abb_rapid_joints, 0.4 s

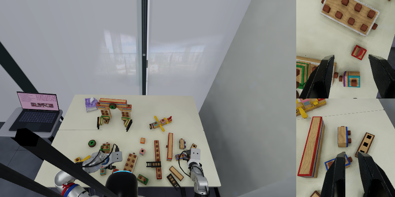R joints 10 -62 -46 -18 77 62 -8, 271 -349 150, 83 -12 -55, -15 -99 -1, 16. L joints -84 73 -50 -38 -52 80 -46, 238 96 133, 18 -32 -93, -98 -16 -14, 47. Camera -62 -68 1000, 68 -4 -73, -3 -100 2
T_ROB_R: MoveAbsJ [10.1,-62.1,-45.6,-18.1,77.2,61.6,-8.2], vmax, fine, tool0;
T_ROB_R: g_MoveTo 15.8;
T_ROB_L: MoveAbsJ [-84.4,73.0,-50.0,-38.3,-52.3,80.1,-46.0], vmax, fine, tool0;
T_ROB_L: g_MoveTo 47.1;

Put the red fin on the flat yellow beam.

T_ROB_R: g_MoveTo 15.4;
T_ROB_L: MoveAbsJ [-98.8,66.0,-73.4,-34.5,-35.4,71.9,-63.0], vmax, fine, tool0;
T_ROB_L: g_MoveTo 47.6;
